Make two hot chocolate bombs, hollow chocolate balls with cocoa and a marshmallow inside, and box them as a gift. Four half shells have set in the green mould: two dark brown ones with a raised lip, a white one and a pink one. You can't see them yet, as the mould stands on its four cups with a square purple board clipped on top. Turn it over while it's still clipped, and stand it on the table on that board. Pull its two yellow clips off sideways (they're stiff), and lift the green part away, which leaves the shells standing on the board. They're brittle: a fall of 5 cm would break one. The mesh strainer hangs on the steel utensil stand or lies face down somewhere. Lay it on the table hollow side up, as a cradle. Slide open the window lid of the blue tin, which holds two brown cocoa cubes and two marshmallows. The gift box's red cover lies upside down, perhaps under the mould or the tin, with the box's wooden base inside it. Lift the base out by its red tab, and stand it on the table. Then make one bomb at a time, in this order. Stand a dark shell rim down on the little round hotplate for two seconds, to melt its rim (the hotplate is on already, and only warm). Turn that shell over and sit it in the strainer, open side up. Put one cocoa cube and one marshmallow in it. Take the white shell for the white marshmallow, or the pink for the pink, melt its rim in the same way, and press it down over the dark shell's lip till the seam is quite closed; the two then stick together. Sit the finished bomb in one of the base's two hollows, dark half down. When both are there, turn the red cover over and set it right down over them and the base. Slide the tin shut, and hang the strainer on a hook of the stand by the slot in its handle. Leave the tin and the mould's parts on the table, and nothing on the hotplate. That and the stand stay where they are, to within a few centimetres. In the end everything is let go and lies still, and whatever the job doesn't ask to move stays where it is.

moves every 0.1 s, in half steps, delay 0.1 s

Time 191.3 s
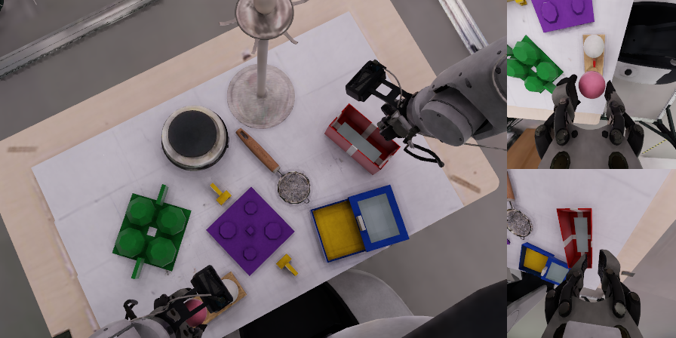C580 R564732315478596517567502574020e592595300 L469729226525595519556502417047e412634159

L493504488e502496483
L493504488
L494502490
L495500496
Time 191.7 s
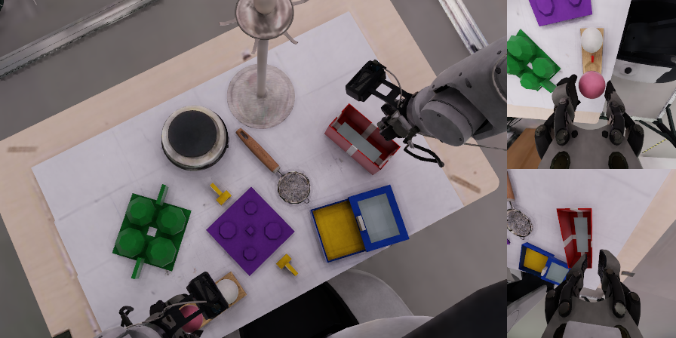C580 R564732315478596517567502574020e592595300 L467730224525595519556502417047e412633156

hold
hold
hold
L501530503502502501500
L501560503
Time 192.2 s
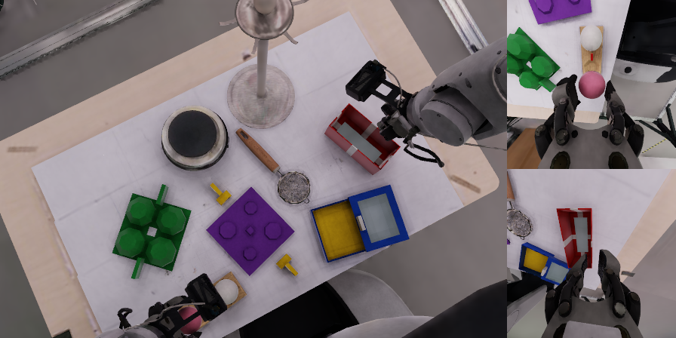C580 R564732315478596517567502574020e592595300 L467730223525595519556502417047e412633156

L502550496
L504546500
L508558506
L507552499
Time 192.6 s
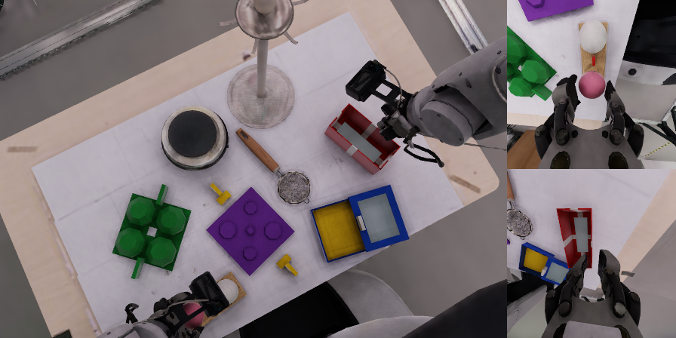C580 R564732315478596517567502574020e592595300 L467741224524595520555503416047e415639158

L504536500
L504524502
L504518502
L503508499500502500514
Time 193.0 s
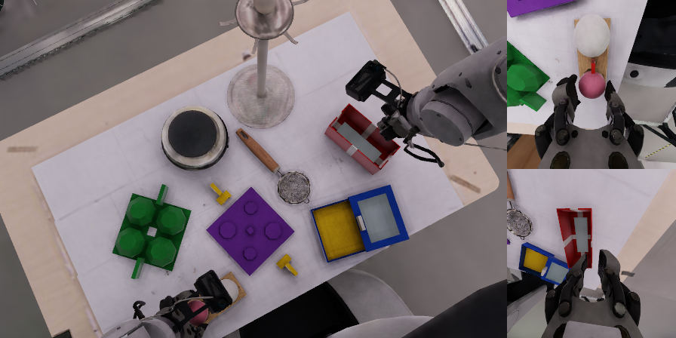C580 R564732315478596517567502574020e592595300 L468748225525595519555503416047e417643160

L498504499500502500509
L498504499500500500505
hold
hold
